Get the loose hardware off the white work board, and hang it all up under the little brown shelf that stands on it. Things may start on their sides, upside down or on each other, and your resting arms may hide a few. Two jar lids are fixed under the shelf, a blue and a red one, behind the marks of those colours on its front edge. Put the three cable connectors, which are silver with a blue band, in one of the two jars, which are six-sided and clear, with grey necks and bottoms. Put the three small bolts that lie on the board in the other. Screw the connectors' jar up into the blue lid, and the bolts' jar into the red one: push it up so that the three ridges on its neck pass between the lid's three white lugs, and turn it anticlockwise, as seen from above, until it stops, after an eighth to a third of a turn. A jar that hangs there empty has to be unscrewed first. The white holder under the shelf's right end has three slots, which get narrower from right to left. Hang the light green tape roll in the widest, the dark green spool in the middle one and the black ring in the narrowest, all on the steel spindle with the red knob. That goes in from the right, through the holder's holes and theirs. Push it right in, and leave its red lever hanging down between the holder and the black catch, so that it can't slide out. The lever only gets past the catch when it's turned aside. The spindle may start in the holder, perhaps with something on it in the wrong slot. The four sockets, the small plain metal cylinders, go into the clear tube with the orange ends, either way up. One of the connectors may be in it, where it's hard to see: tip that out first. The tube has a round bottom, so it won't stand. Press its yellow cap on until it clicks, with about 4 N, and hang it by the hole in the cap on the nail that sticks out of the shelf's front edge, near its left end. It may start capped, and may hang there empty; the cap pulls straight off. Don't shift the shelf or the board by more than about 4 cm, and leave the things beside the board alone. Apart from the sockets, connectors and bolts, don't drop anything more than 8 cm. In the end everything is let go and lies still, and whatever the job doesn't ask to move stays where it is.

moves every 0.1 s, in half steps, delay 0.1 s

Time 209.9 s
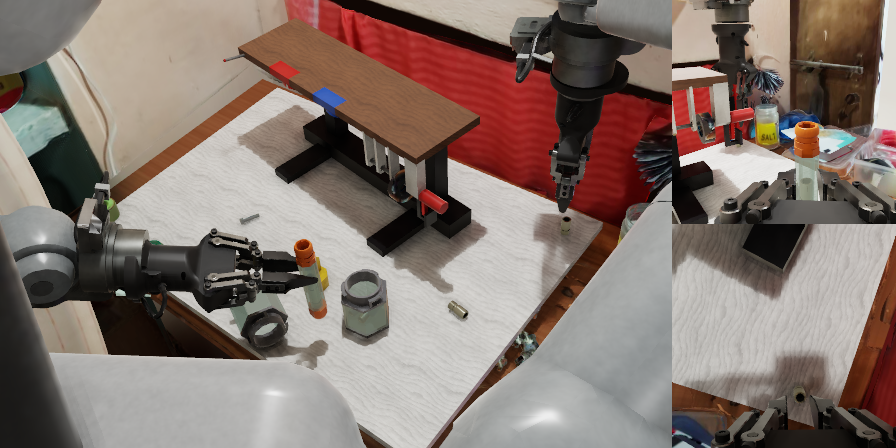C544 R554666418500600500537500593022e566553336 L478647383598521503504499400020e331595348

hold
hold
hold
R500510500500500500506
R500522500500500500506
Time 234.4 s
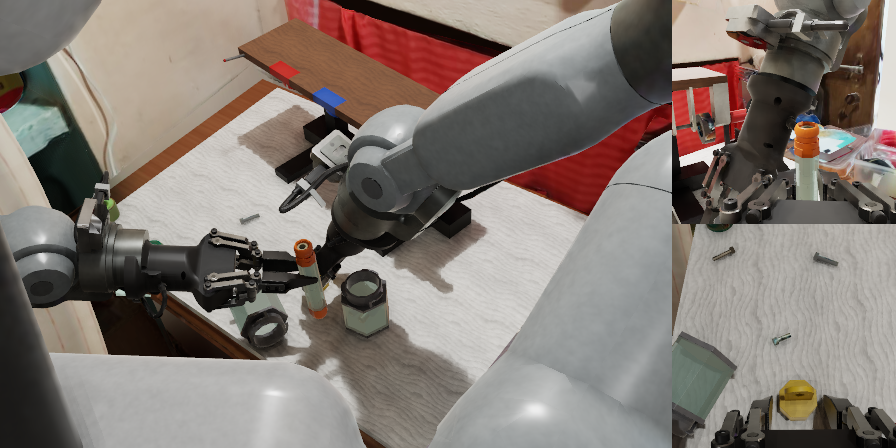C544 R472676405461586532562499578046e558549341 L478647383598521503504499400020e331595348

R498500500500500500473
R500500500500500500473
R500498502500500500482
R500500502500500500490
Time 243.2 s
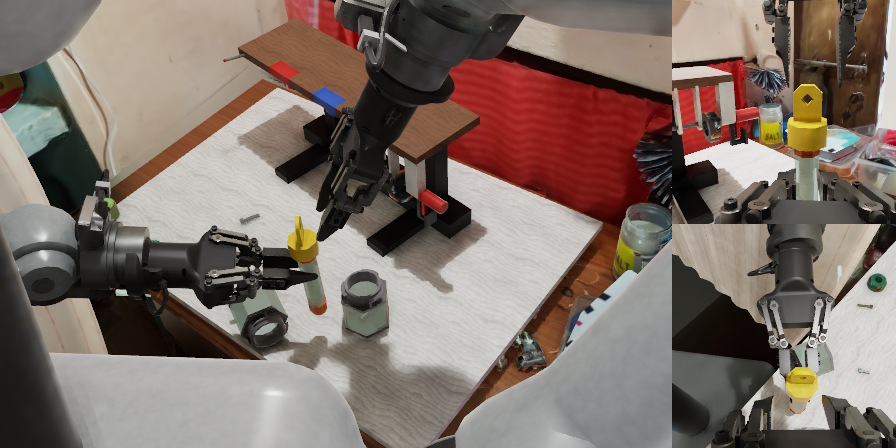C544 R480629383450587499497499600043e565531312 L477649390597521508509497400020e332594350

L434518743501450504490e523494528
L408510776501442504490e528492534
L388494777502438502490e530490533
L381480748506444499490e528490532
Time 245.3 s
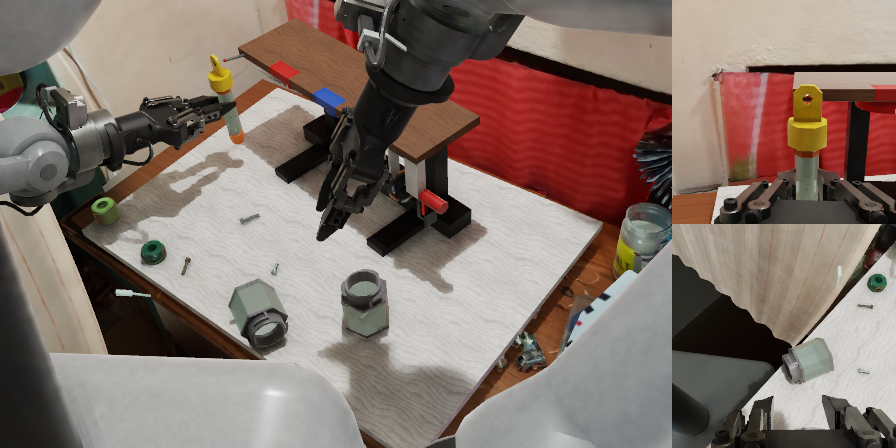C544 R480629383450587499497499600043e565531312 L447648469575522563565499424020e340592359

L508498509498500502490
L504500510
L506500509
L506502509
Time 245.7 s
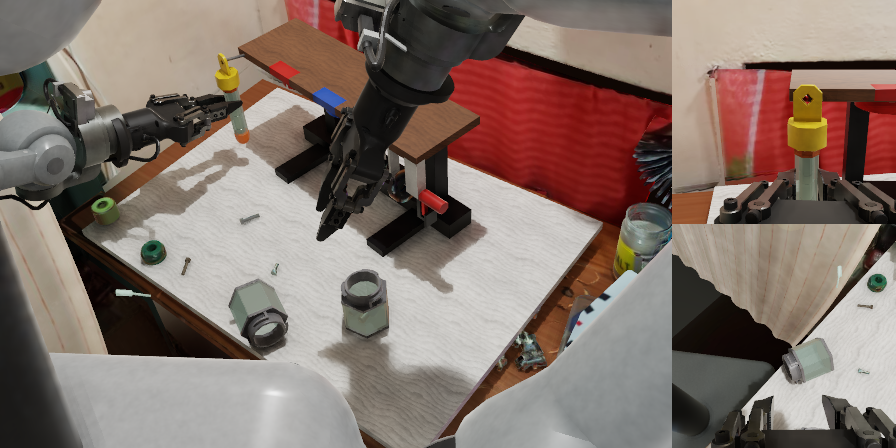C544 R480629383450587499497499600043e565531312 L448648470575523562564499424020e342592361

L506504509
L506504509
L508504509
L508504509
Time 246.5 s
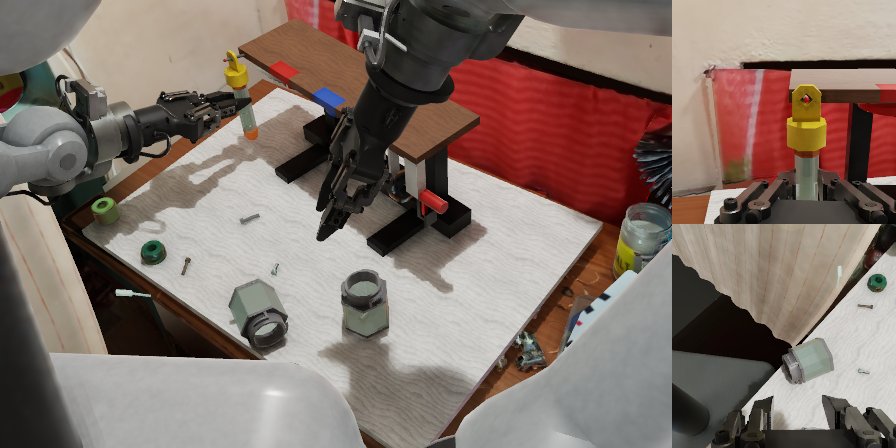C544 R480629383450587499497499600043e565531312 L451649473575523563565498424020e345592363

L503504508
L501502504
hold
hold
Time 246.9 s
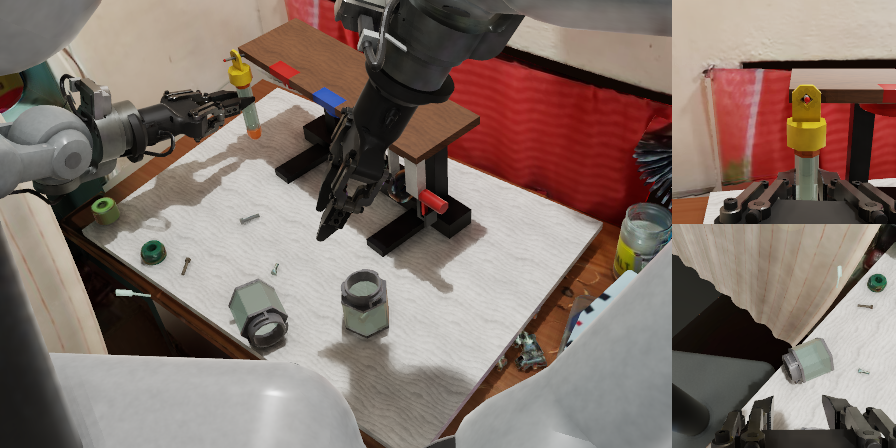C544 R480629383450587499497499600043e565531312 L452649474575523562564498424020e346591364

hold
L498502502500498502526
L498500500500498502526
L500500498500500500519
L500504498498502500505
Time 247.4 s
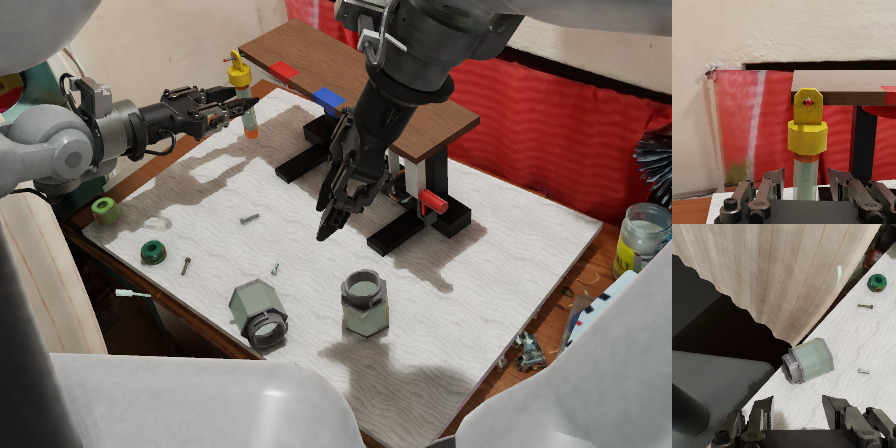C544 R480629383450587499497499600043e565531312 L452648474574523563565499424044e346591364

L498506498
L496504501
L498504500
L498504500
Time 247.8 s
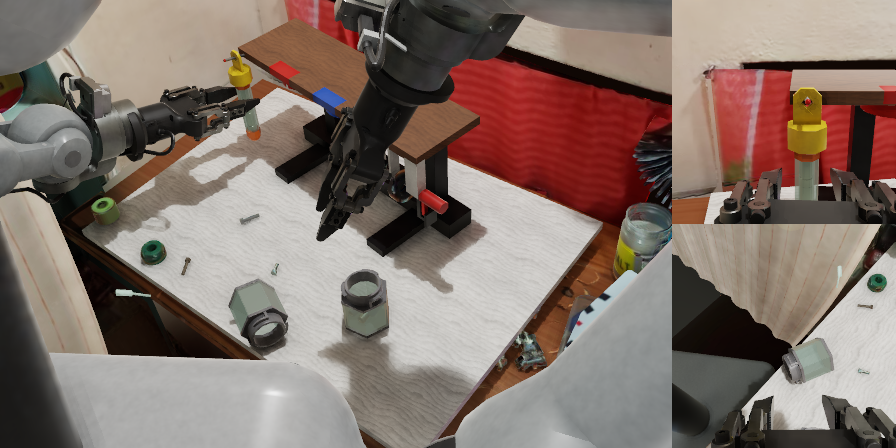C544 R480629383450587499497499600043e565531312 L452649474574523563565499424044e344591363

L498504500
L500504500
L500504500
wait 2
L498504498
hold
L481498485e481496485
L448488458e450488456
L443482451e444484447
L473488470e471490471
L504496485
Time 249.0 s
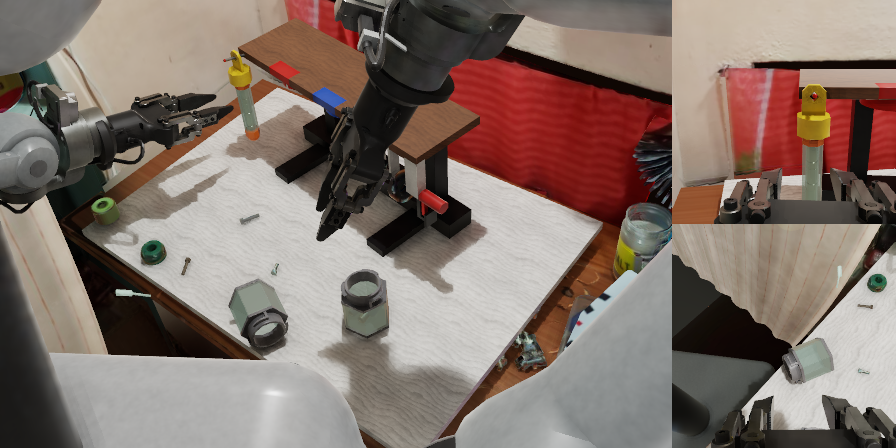C544 R480629383450587499497499600043e565531312 L443647467574524563565498424044e339589358

L505500495
hold
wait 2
R500502502500498498500e497500505
R501510504505490495500e493498509
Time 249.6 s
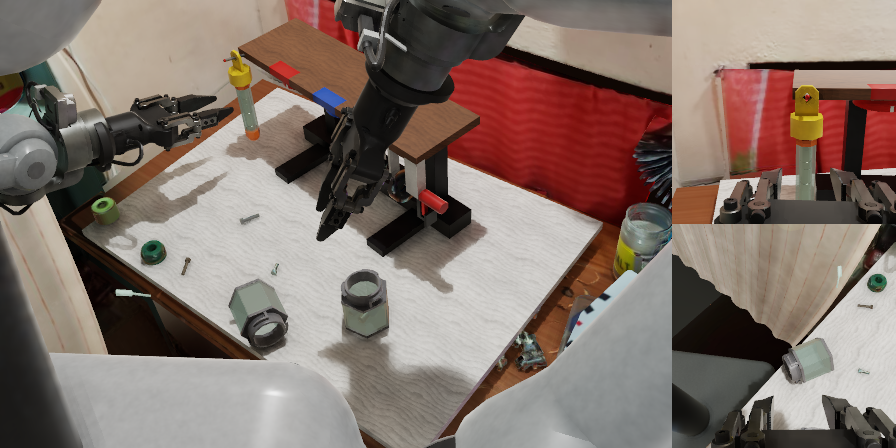C544 R480629383450587499496499600043e564531313 L444647467574524563565498424044e338589357

R499520508510482490500e489498518
R497528509514474487500e486500525
R496536511520466484500e483500531
R492542514521458480500e478502538
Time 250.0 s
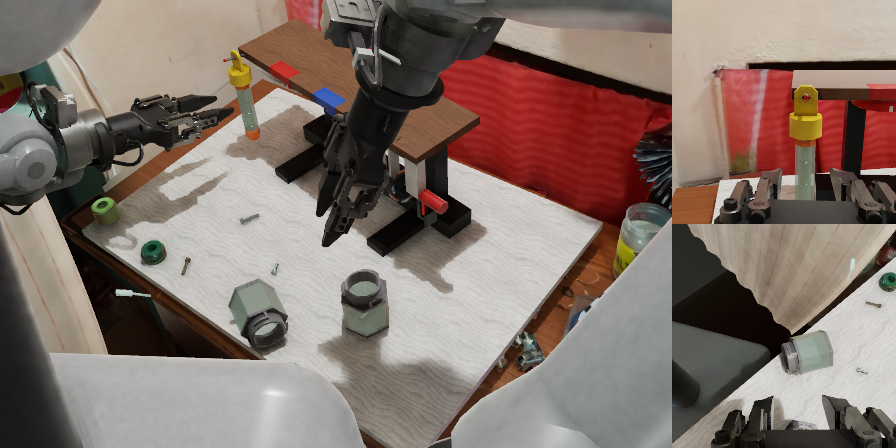C544 R481634385458591500478489597043e562531317 L444647467574524563565498424044e338589357

R486544511523450480500e474504547
R480546512523444480500e472506549
R477548508523438480500e469510554
R468548505523434480500e465512557
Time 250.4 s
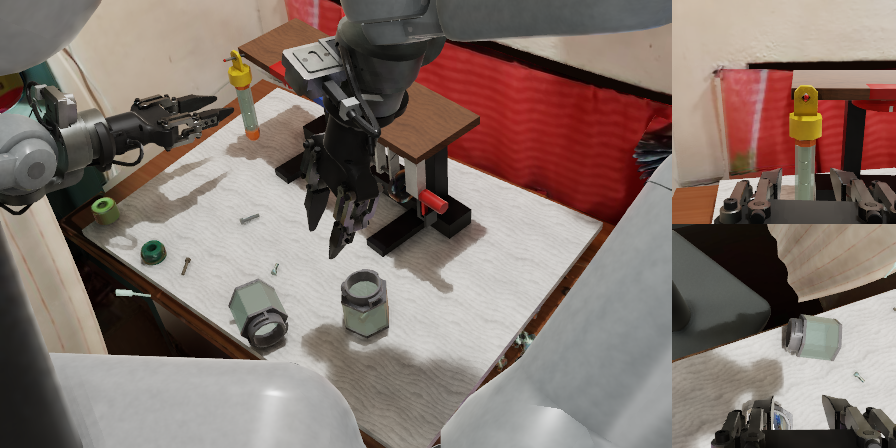C544 R479643388472596503440480577043e557533325 L444647467574524563565498424044e338589357

R462548505521432480500e463516557
R458546501519428480500e464520559
R455544498517428483500e463522557
R451540496516430485500e463524553
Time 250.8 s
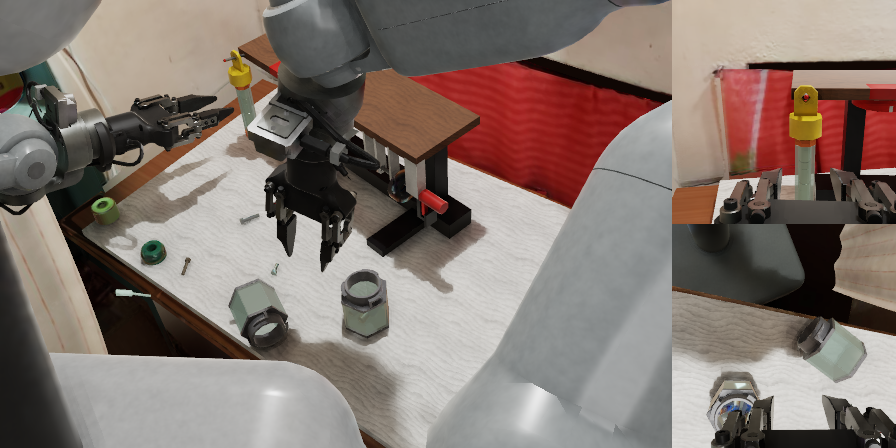C544 R472652390483598507408482534043e551536336 L444647467574524563565498424044e338589357

R450538494514432485500e464526551
R452536492514436485500e466528549
R454532492512442488500e467526544
R456526489510448490500e470524538
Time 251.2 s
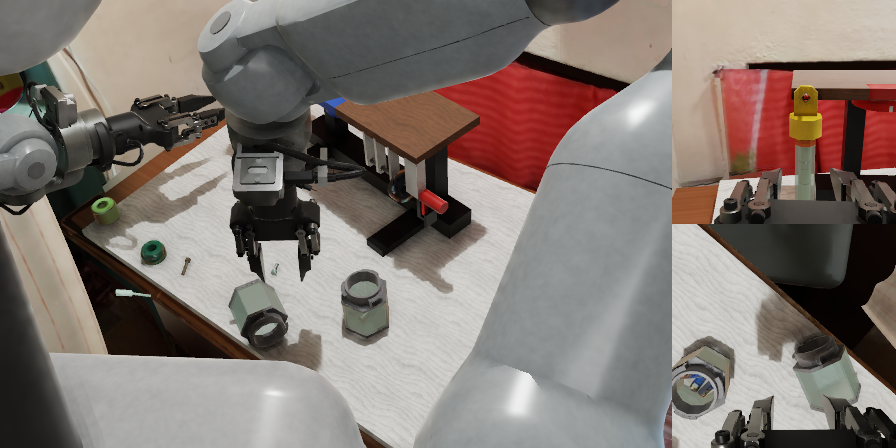C544 R464658390490599511401492487043e545541345 L444647467574524563565498424044e338589357

R460520493508456490500e473522533
R466516492507464493500e477520528
R473512497505474495500e483516521
R481508495504484497500e488510512
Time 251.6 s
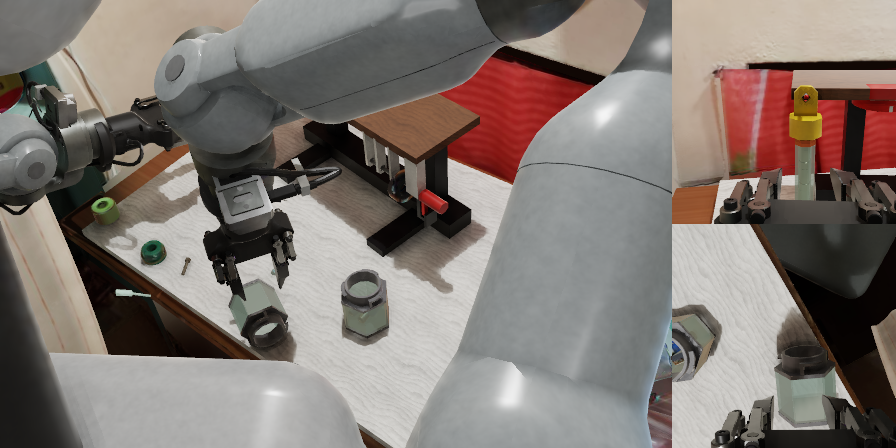C544 R458661389493599515408499461043e541544350 L444647467574524563565498424044e338589357

R489504498502494500500e493504507
R493502497
R496502499
R496502499
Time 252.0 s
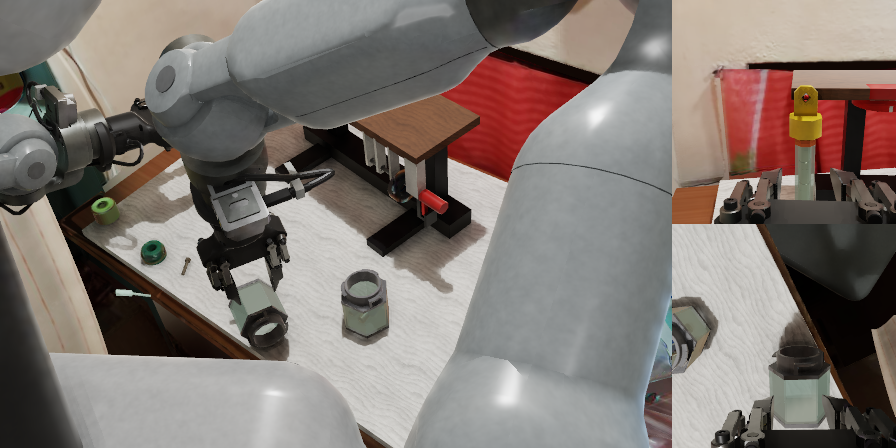C544 R457662389492599515409499459043e540545351 L444647467574524563565498424044e338589357

R496502499
R496500501
R496500501
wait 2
R496510501500500500532
R496520503500500500532
R498526502498500500522
R501528504498500500506
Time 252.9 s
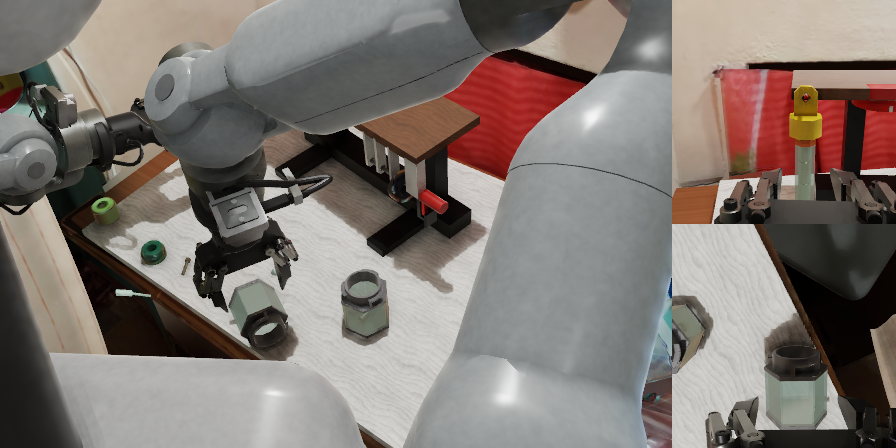C544 R456665389492599515409499459074e540547352 L444647467574524563565498424044e338589357

R499528504
R498528502
R500528502
R501528504e501528516
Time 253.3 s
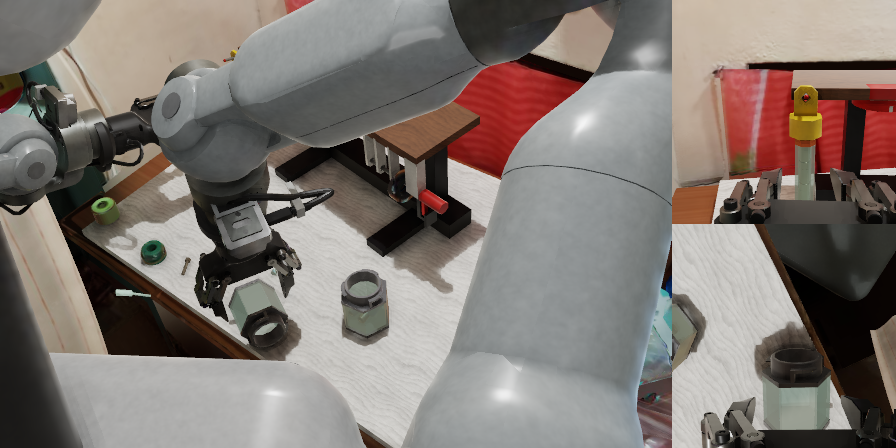C544 R456670390492599515409499458075e539550354 L444647467574524563565498424044e338589357

R501528504e501530516
R499526504
R499514504
R500506502
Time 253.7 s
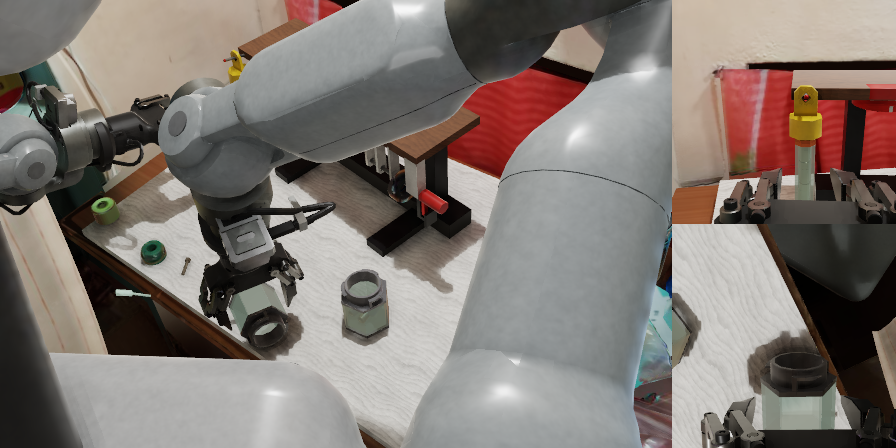C544 R456674391492599515409499459075e539554356 L444647467574524563565498424044e338589357

R500502500500502500492
R502502502500502500492
R502502500500500498484
R502502500500500498484
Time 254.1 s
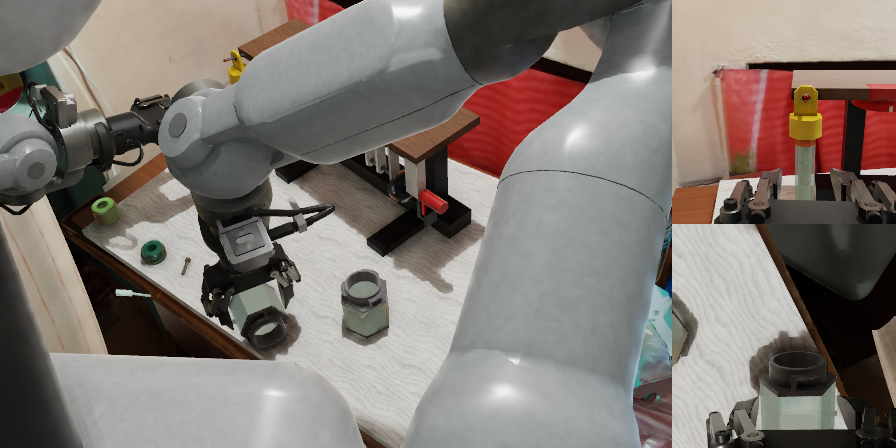C544 R456674391492599515409499459065e539554357 L444647467574524563565498424044e338589357

R502502500500500500484
R504500499500502500489
R504500499500502500492
R504500499500500500492
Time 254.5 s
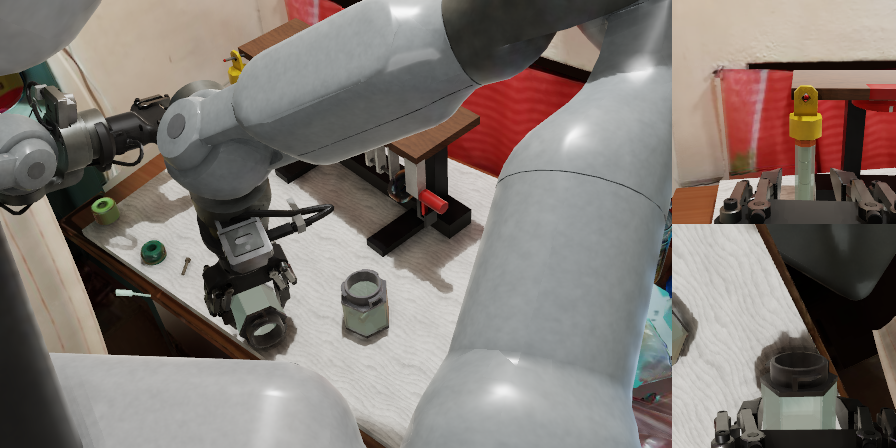C544 R455674391492599515409499459060e538553356 L444647467574524563565498424044e338589357

R504470499
R502440500
R499450508
R499480508
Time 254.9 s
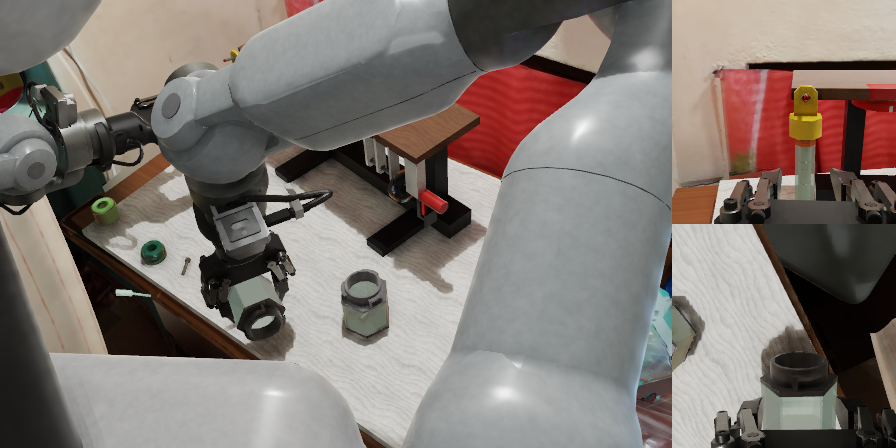C544 R456668390492599514409499459060e539551355 L444647467574524563565498424044e338589357

R504498501
R504498501
R504498501
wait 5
R497508492491508508490e508506499
R485518474472526527490e537522494
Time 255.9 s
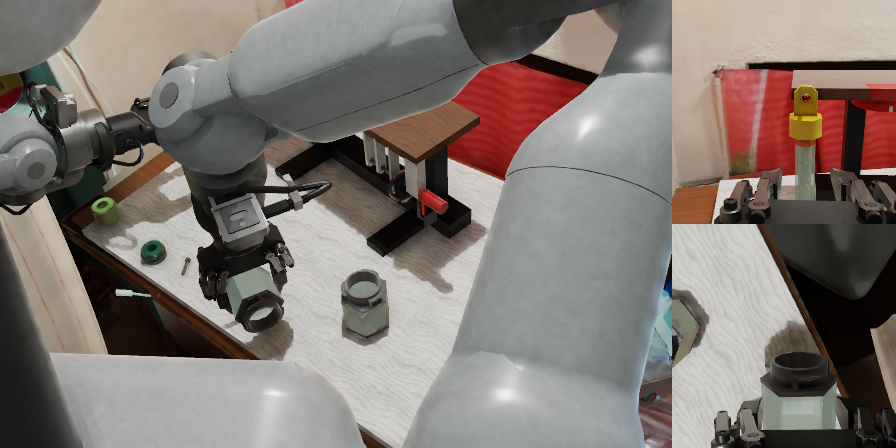C544 R455667390490599513408496460060e543552353 L444647467574524563565498424044e338589357

R471520473454550553490e572544483
R467506498445570570490e597560473
R478488536450578574490e601566462
R499478567462572563490e587558461
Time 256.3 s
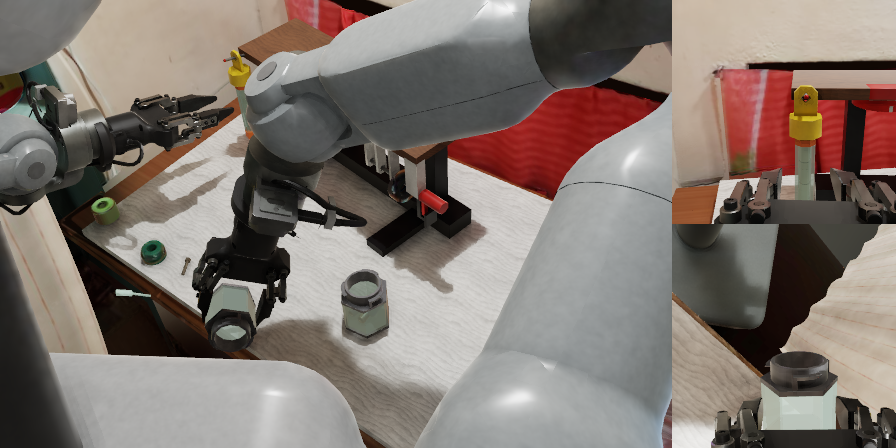C544 R447667387447584493415447510060e554559350 L444647467574524563565498424044e338589357

R512484559477550541490e558540470
R514496532491522516490e526518485
R503500508499504504490
hold
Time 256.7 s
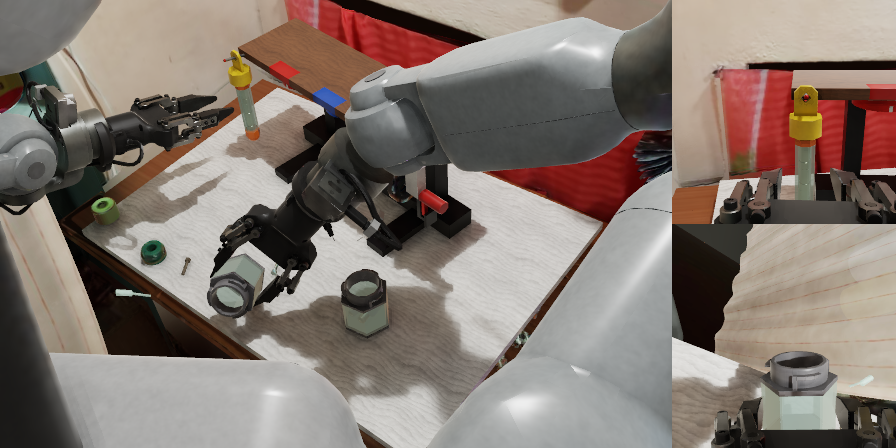C544 R448665394432573498430436533060e563565345 L444647467574524563565498424044e338589357

hold
hold
R492498499498502502490e500502502
R474490492496504511490e499508504
R447478485490506522490e499514506
